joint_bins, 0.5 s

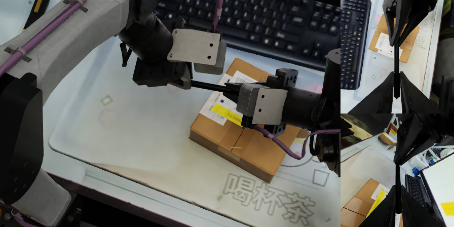R joints 22 96 39 24 -57 -69, 290 39 133, 11 95 -30, 78 11 62, 9. L joints -8 86 66 -61 27 70, 275 114 150, 8 -47 -88, -99 -17 0, 13. Camera -107 -2 881, 40 15 -91, 34 -94 0

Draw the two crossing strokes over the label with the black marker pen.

134 129 129 130 118 128 0 126 127 129 134 149 133 0
